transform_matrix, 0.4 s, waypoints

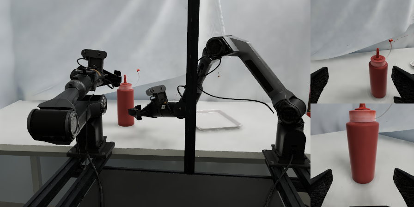R 281 186 84, 58 79 -17, 80 -59 0, 100. L 183 308 232, 100 4 -9, 3 -99 -11, 100. Camera -945 -14 419, 96 11 -25, 12 -99 0
right matrix: 0.104 0.805 0.585 0.281 0.139 -0.594 0.792 0.186 0.985 -0.001 -0.174 0.084; gripper: 0.100
left matrix: 0.093 0.034 0.995 0.183 -0.104 -0.994 0.044 0.308 0.990 -0.107 -0.089 0.232; gripper: 0.100

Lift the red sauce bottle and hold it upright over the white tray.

right matrix: 0.103 0.805 0.584 0.333 0.140 -0.593 0.793 0.258 0.985 0.000 -0.173 0.058
